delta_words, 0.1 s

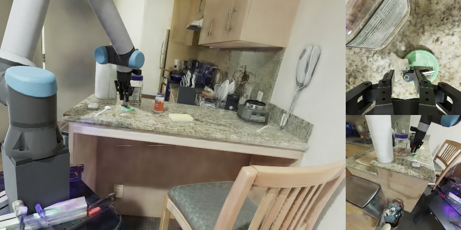R -223 285 1119, 3 98 20, 79 10 -60, 31. Camera 346, 4 29 96, 99 -15 0

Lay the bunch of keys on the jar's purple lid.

R right 1 down 8 away 1 tipaway 0
